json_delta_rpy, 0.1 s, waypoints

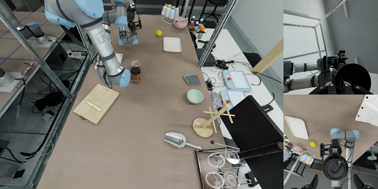R 241 46 472, 3 77 -63, -98 -11 -18, 88. L 249 74 404, 3 -76 65, -21 63 75, 16. Camera 413 -1070 914, -3 57 -82, 100 6 1

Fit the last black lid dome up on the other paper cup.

{"right": {"position": {"x": -0.5, "y": 12.4, "z": -7.8}, "rotation": {"roll": -0.2, "pitch": 0.0, "yaw": -0.2}}, "left": {"position": {"x": -0.1, "y": -0.4, "z": -0.2}, "rotation": {"roll": 0.6, "pitch": -0.1, "yaw": -0.1}, "grip": 0.00}}
